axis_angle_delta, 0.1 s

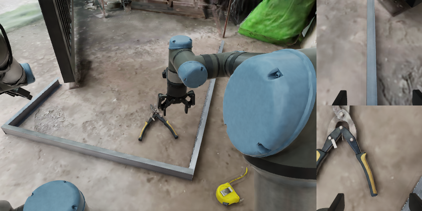R 498 144 106, 0 0 -100, 45 -89 0, 87. L 391 838 109, 50 3 -86, 5 -100 0, 87. Camera -127 10 706, 71 24 -66, 31 -95 -1

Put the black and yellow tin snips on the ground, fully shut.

right position: 2.6 6.1 -3.2; rotation: 0.00 -0.01 -1.00 2.4; gripper: 8.8
left position: 0.0 0.0 0.0; gripper: 8.8
